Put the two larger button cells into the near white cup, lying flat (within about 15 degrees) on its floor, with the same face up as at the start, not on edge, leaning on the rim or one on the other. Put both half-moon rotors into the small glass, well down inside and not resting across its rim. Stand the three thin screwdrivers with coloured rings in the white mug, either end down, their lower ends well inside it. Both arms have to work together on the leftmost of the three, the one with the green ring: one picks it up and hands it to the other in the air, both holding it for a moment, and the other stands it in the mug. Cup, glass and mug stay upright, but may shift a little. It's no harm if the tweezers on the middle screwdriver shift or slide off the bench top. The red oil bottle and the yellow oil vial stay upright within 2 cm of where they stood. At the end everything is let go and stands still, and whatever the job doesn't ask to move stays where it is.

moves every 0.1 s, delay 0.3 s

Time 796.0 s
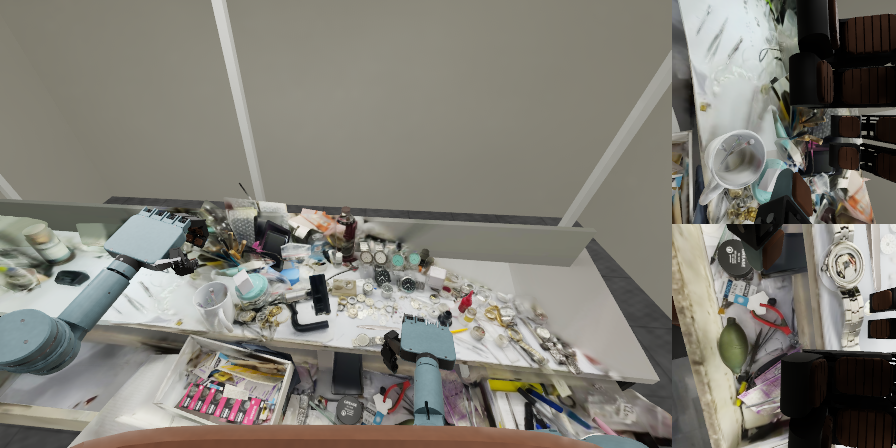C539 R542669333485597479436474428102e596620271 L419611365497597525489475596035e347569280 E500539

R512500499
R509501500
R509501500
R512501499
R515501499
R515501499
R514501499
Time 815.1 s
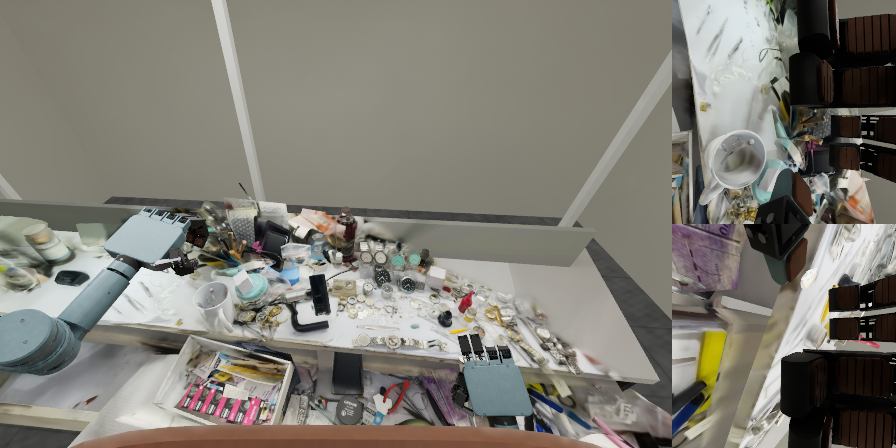C539 R583673332528581551471558424040e613623260 L419611365497597525489475596036e347569280 E500539

R500503499
R500502499
R500502500
R500503500
R500503500
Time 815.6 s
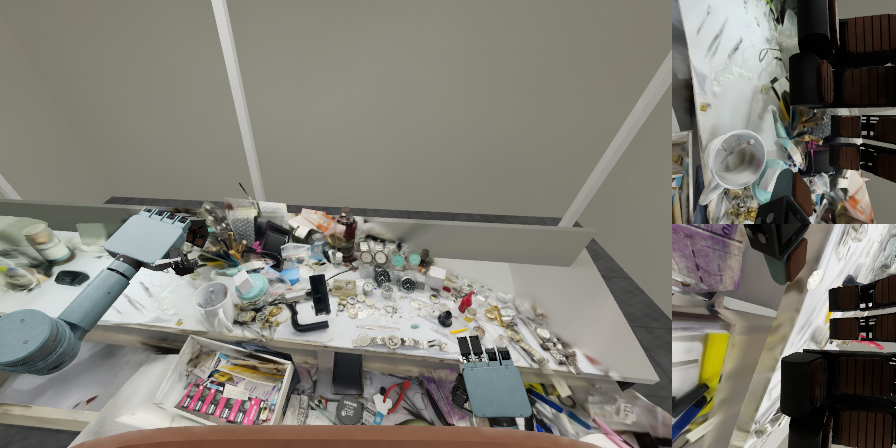C539 R583674332528581551471558424040e611624259 L419611365497597525489475596036e347569280 E500539

R499502500
R499502500
hold
hold
hold
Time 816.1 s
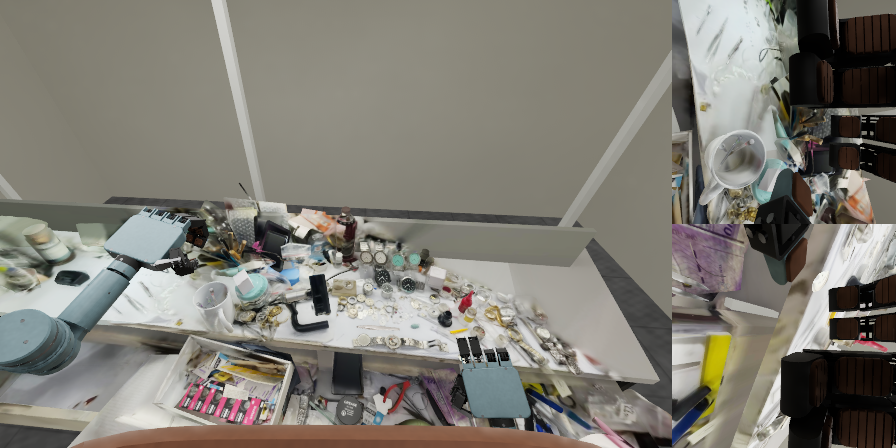C539 R583676332528581551471558424040e610625258 L419611365497597525489475596036e347569280 E500539

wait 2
R500501504
R499501508
R499500507
R499500505
R500500503
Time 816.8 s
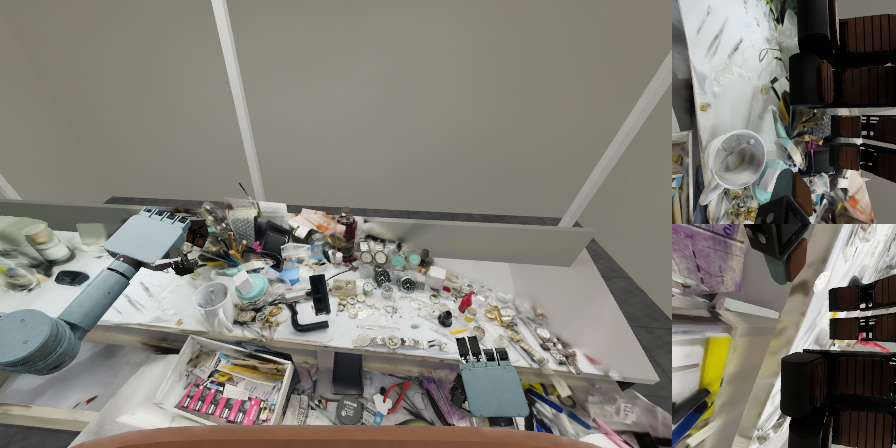C539 R583676333528581551471558424040e609625258 L419611365497597525489475596036e347569280 E500539

hold
R500500500501500500492
R500500500501500500492
hold
hold
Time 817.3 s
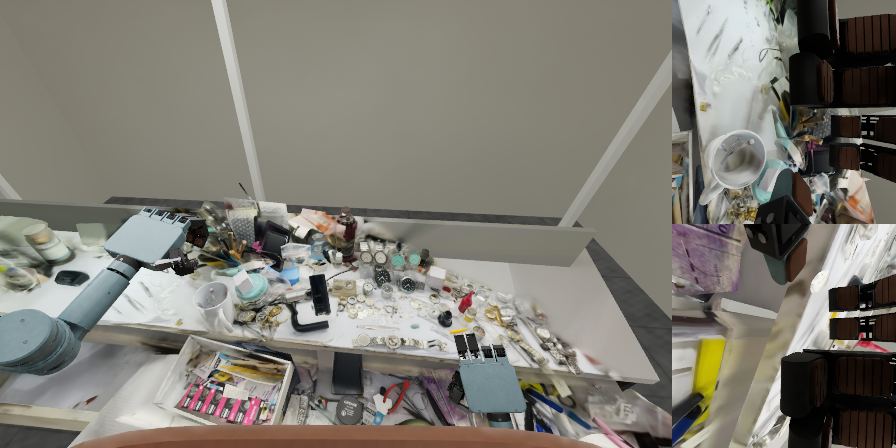C539 R583676335528581552471559424034e608625258 L419611365497597525489475596036e347569280 E500539

hold
hold
hold
R500501500500500500490
R500501500500500500490
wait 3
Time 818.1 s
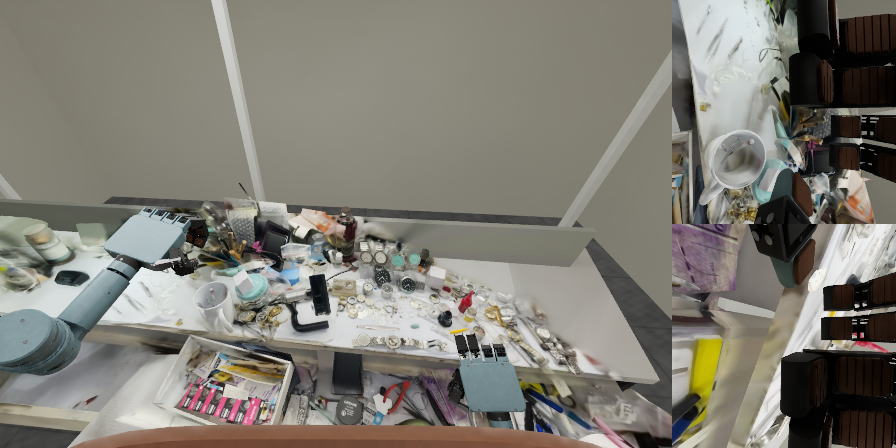C539 R583676335528581552471559425022e607625258 L419611365497597525489475596036e347569280 E500539

hold
hold
R501500500500500500491
R501499500500500500491
hold
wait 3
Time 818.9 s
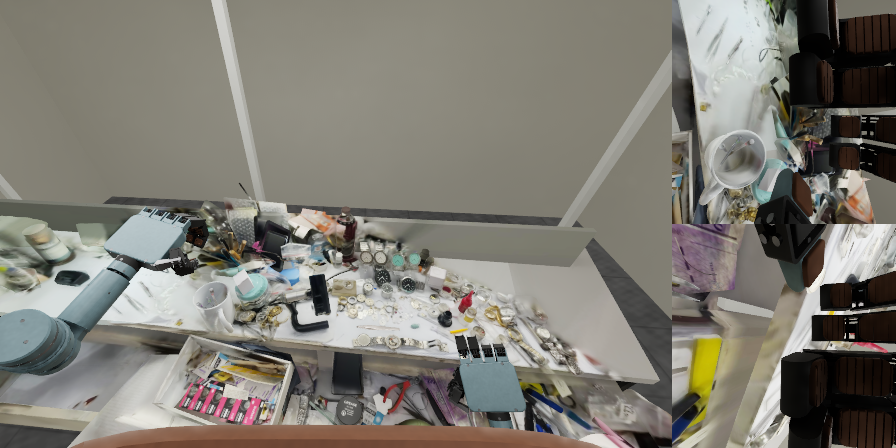C539 R583676335528581552471559425014e607625258 L419611365497597525489475596036e347569280 E500539

R500500500500500500489
R500500500500500500488
hold
hold
hold
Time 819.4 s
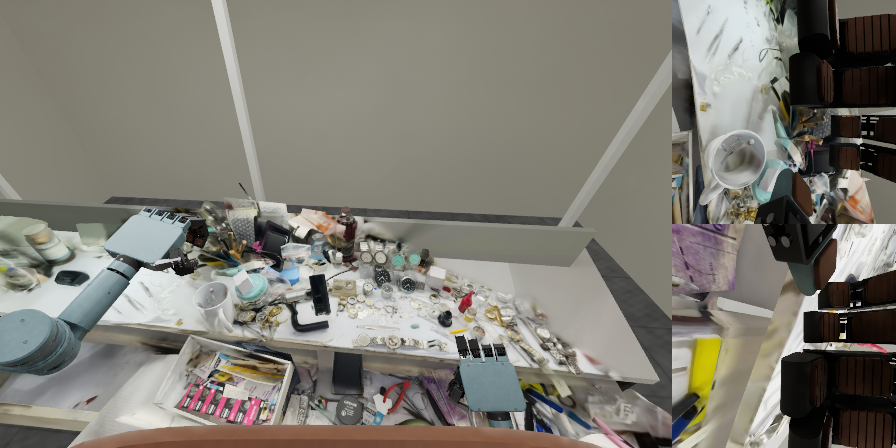C539 R583675335528580552471559425000e608625258 L419611365497597525489475596036e347569280 E500539

hold
R500496500
R500492499
R500480500
R501469501
R502456502
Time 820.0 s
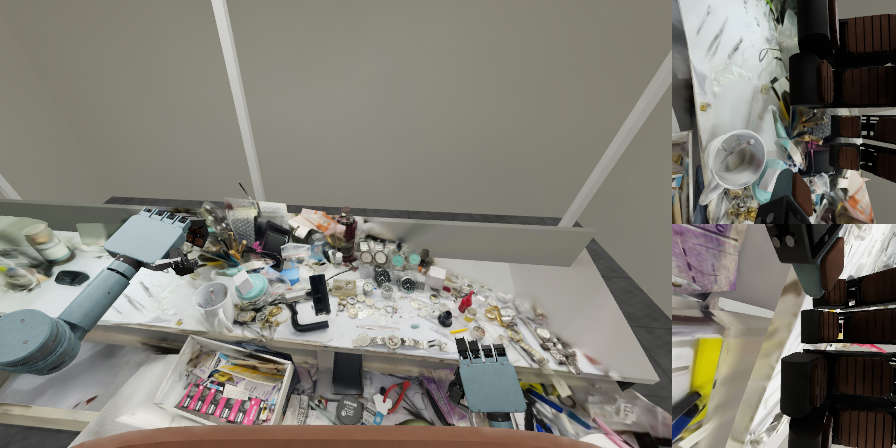C539 R582674334528581552471558424000e612623261 L419611365497597525489475596036e347569280 E500539

R501447501
R501468502
R501491502
hold
hold
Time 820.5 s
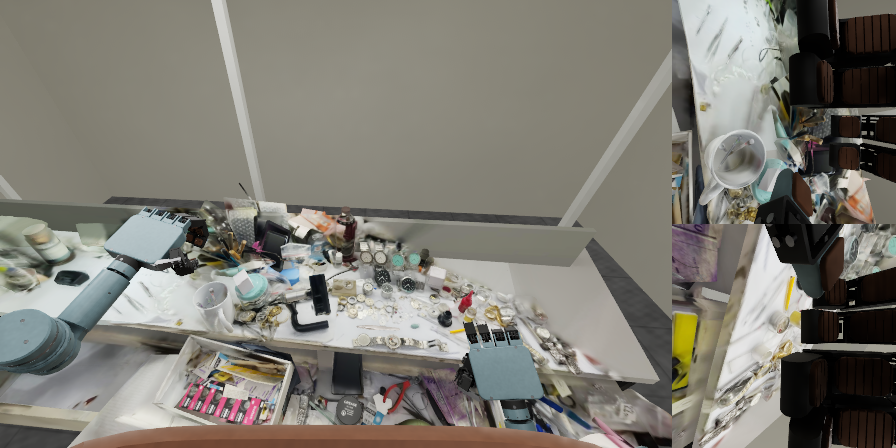C539 R582654335528581552471559425000e625615269 L419611365497597525489475596036e347569280 E500539

R505500503498500500500
R510499507497499500500
R512498509497498500500
R512498509496498500500
R513497508496499500500
R513497508497499500500
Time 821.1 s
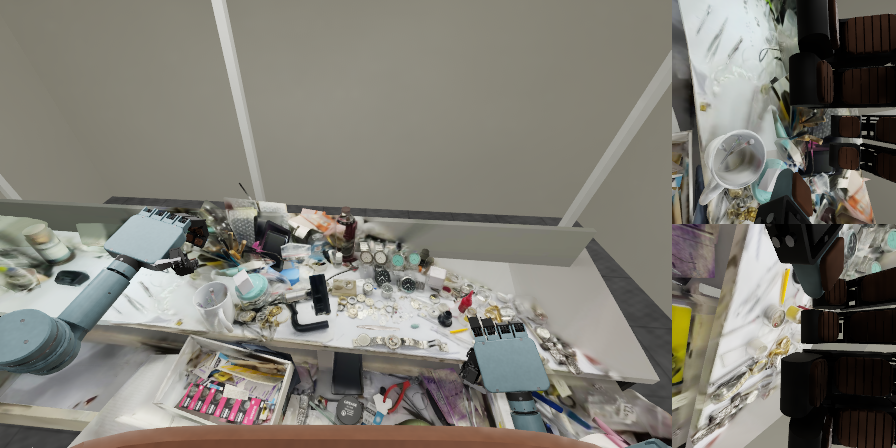C539 R586655337527583549472555421000e631611270 L419611365497597525489475596036e347569280 E500539

R512498509497498500500
R508499506
R509498506498499500500
R510498507497499500500
R513497509497499499500
